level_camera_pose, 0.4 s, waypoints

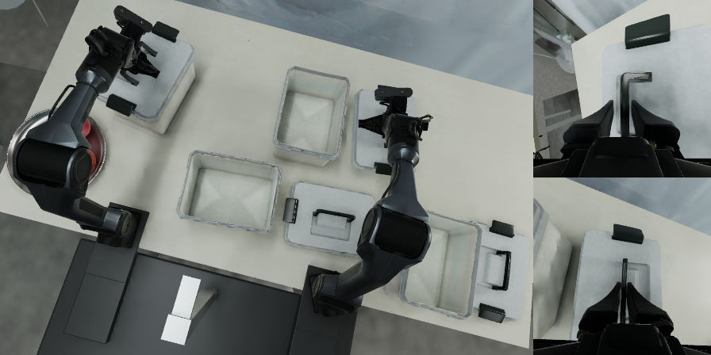R 386 861 361, 24 88 42, 97 -21 -11, 9. L -283 811 494, -16 88 44, 85 35 -39, 28. Camera 981, 7 97 23, 100 -7 0
R596715340524588542597479489009 L429703374484588544585535461028

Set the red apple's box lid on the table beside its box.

R597728341525586545597479488000 L431704374533591524589479459028
